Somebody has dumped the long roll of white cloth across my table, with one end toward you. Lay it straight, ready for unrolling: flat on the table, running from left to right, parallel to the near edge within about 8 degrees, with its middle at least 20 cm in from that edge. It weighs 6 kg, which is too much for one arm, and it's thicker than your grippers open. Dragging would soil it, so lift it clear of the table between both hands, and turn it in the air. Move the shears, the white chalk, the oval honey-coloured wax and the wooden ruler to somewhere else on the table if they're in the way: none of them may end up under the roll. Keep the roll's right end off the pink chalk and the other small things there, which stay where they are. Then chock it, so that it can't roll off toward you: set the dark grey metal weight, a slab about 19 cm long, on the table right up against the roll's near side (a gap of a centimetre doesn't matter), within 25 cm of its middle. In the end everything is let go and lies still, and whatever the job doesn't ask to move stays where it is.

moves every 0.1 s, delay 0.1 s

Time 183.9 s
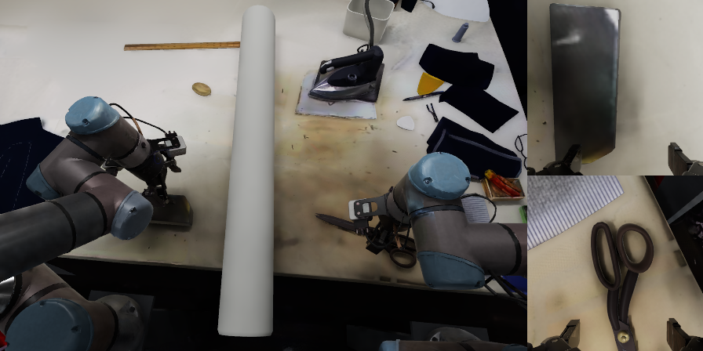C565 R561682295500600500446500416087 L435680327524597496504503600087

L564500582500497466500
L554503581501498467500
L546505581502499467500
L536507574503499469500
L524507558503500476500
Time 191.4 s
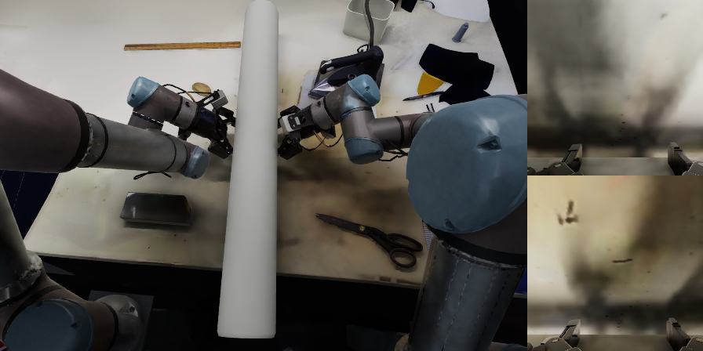C565 R494687363428569501497498400087 L477686364572569498502501600087

R495467502 L506467502
R495466502 L506467502
R495470502 L507472502
R495475502 L507477502
R495480502 L507481502
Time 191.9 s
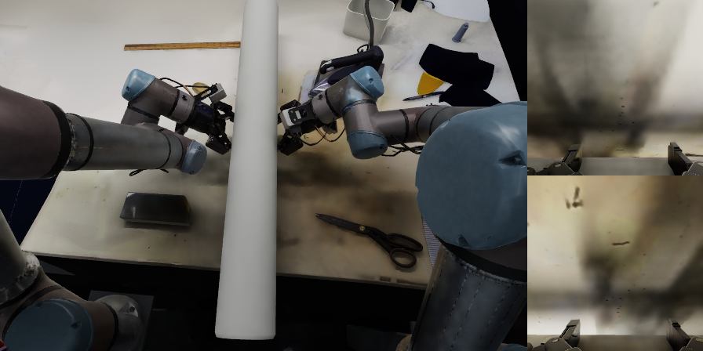C565 R494681363428569501497498400087 L476680364572569498502501600087

R495484502 L507484502
R495486502 L507487502
R495487502 L507488502
R495488502 L507489502
R495487502 L507489502
R495487502 L507489502
R495487502 L507489502
R495487502 L507489502
R495487502 L507489502
R495488502 L507489502
R495488502 L506489502
R495488502 L506489502
R495488502 L506489502
R495488502 L506489502
R494488501502497501500 L506489500501498499500
R493488501502495501500 L505489498501496499500
R491488499502491501500 L503489495501492499500
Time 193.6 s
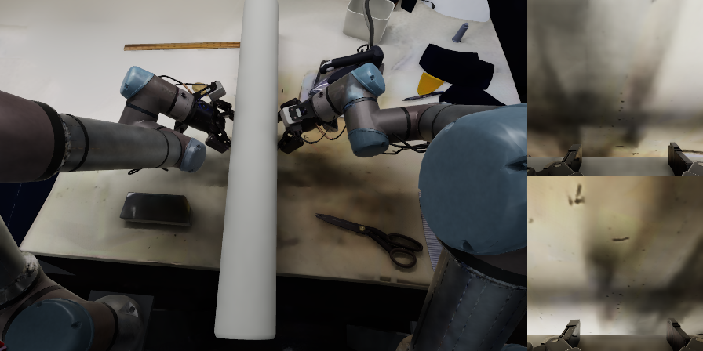C565 R494679363428569501498498400087 L477678364572569498502501600087

R490488498502488501500 L501490491501488498500
R487489496501483502500 L499490488501484498500
R485490495501480502500 L497491485502481498500
R484491493501477502500 L496491483502478498500
R482490492501476502500 L495491482502477498500
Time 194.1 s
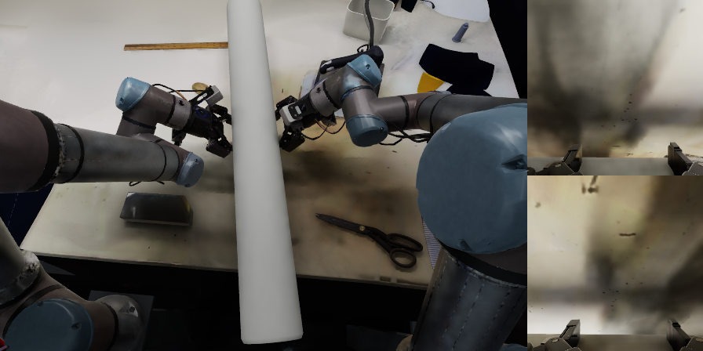C565 R493679363428569491511499401087 L475678361572569508488501599087

R482490492501475502500 L495491481502476498500
R481490492501475501500 L494491481502475498500
R480490491500474501500 L495491481502475498500
R480490491500474501500 L495491481502475498500
R480490490500474501500 L495491481502475498500
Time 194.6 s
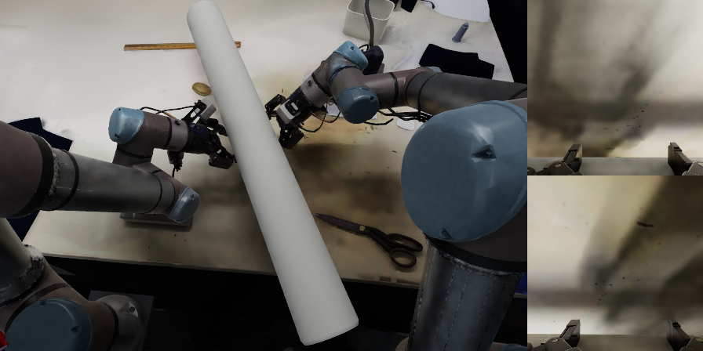C565 R490679361432569473536499407087 L473678354567570526463501593087

R480490490500474501500 L495492482502475498500
R479491489500474501500 L495492482502475498500
R479490489500474501500 L496492482502475498500
R479490488500475501500 L496491483502475498500
R478490488500475501500 L496491483502474498500
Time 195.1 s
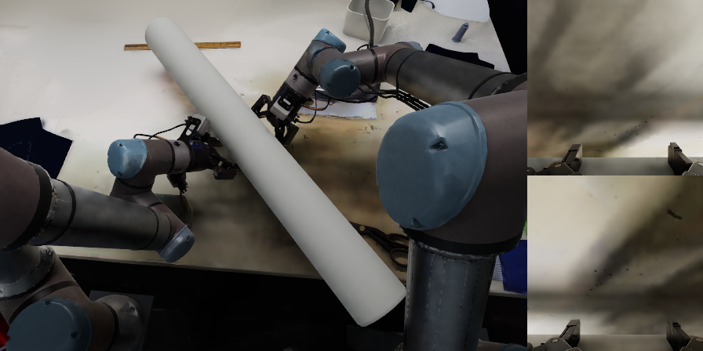C565 R486679358442569456559499420087 L471677348558570542441500580087

R478490487500475501500 L496492483502474498500
R478491487500474501500 L497492484502474498500
R478490486500474501500 L497492484502474498500
R478490485500474501500 L497491485502475498500
R478490484500474501500 L497492485502475498500
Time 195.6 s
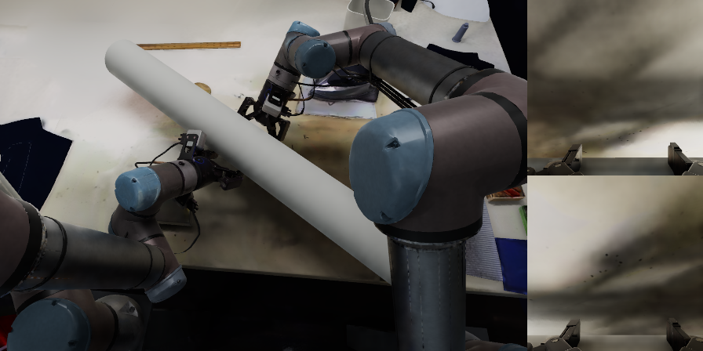C565 R481678356455569443578500438087 L469677342544570556421500562087

R478491484499474501500 L497493485502475498500
R478491483499474501500 L497493485502474498500
R478491482499475500500 L497493486502474499500
R478491482499475500500 L497493486502474499500
R478491481499475500500 L497493487502474499500
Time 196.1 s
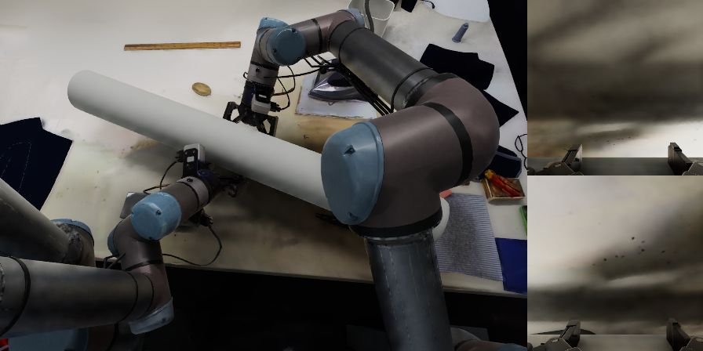C565 R475678353472568433592500461087 L468677336528570566408500539087

R479491481499476500500 L497493488503475499500
R480491481500477500500 L498493489503476499500
R484493483500480500500 L499496491503480499500
R486497485499483500500 L499498494503483499500
R490502487499488500500 L500503497502488499500
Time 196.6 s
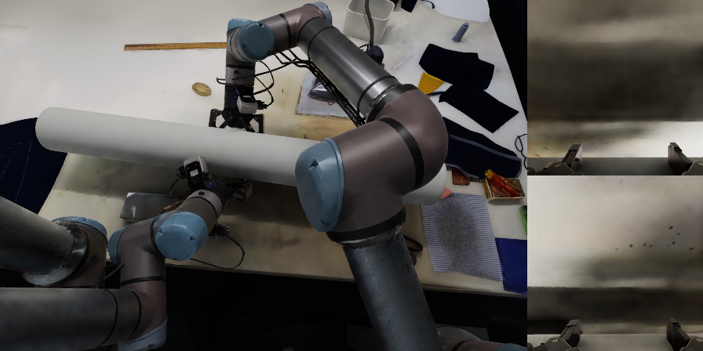C565 R470678350489569428599500484087 L467677332511570571401499516087

R493506489499492500500 L501507499502492499500
R495510491499496500500 L501511501502496499500
R497513492 L501515503502497499500
R497515493 L501517504
R497517493 L501518504
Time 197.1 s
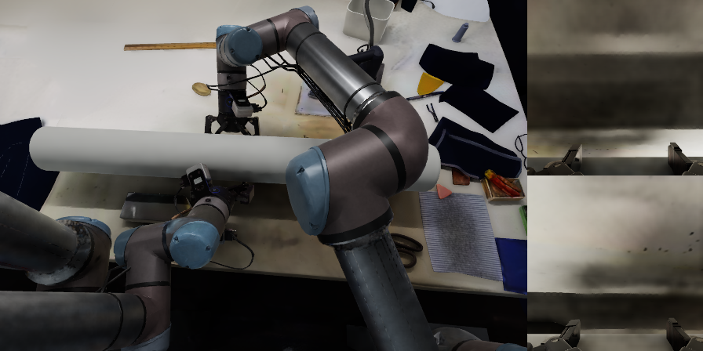C565 R469682348494569427600500492087 L466681330505569572400499508087

R497517493 L501518504
R497517493 L501518504
R497516494 L501517503
R497514494500500500500 L501515503501500499500
R497511495 L501513502
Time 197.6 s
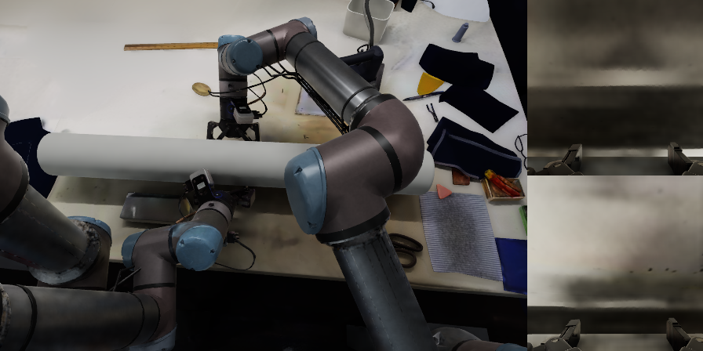C565 R469689348495569427600500493087 L466688330505569572400499507087

R498509495502500500500 L501512502499500499500
R498508496 L501511501
R498507496502500500500 L501510501498500499500
R498502502 L500506497
R498497507 L500502492
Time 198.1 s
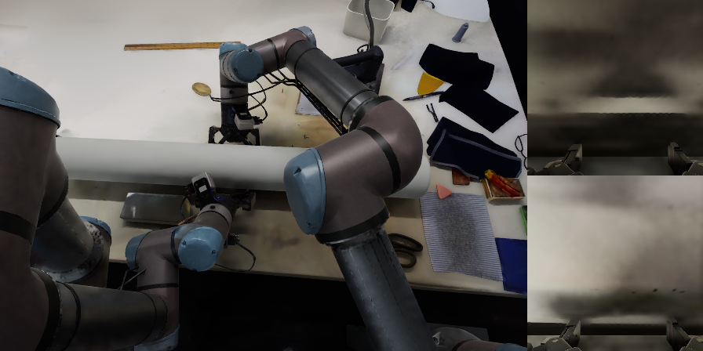C565 R469694348495570428600500492087 L466692330505571571400500508087

R498493512502500500500 L500498489
R499492516 L500494485499499500500
R501489515503500500500 L500489486498500500500
R502485515504500500500 L499485487496500500500
R502483514506500499500 L498484487494500501500
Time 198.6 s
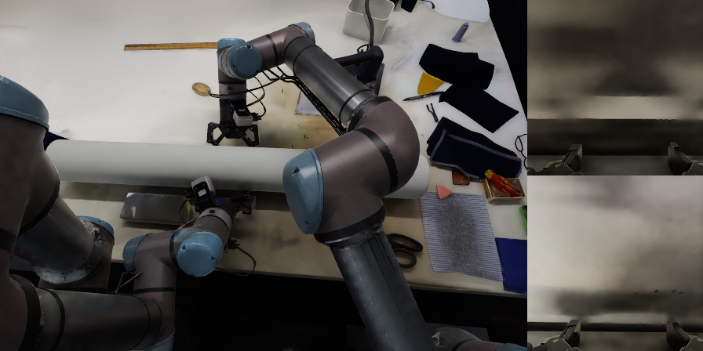C565 R468692351495571430600500493087 L467692327505571570400500507087

R503481513506500499500 L498482488494500501500
R502478513507500499500 L498480488493500501500
R502475514508500500500 L499479488493500501500
R502476513508500500500 L499479488493500500500
R501476513508500500500 L499479489493500500500
